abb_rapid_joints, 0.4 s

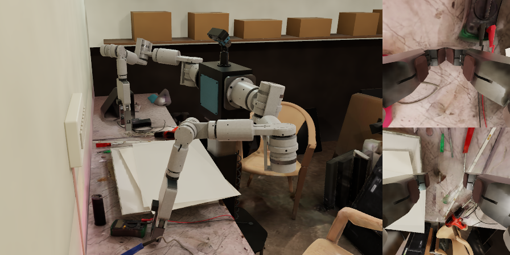R joints 5 49 16 -85 93 110 43, 451 -383 149, 0 -1 -100, -1 -100 1, 101. L joints -12 24 16 -102 -90 69 -17, 561 549 13, 25 -9 -96, -35 -94 0, 15. Torso joints 169. Base. Camera 850 1630 876, -36 -87 -34, -93 38 0
T_ROB_R: MoveAbsJ [5.4,48.8,16.4,-85.2,92.6,110.3,43.4], vmax, fine, tool0;
T_ROB_R: g_MoveTo 101.0;
T_ROB_L: MoveAbsJ [-11.9,24.0,15.6,-101.9,-90.1,69.4,-17.3], vmax, fine, tool0;
T_ROB_L: g_MoveTo 15.2;
Set_torso [169.2];
Set_base [0.0,0.0,0.0];

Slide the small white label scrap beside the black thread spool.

T_ROB_L: MoveAbsJ [-11.6,24.2,15.6,-101.7,-90.0,68.9,-17.3], vmax, fine, tool0;
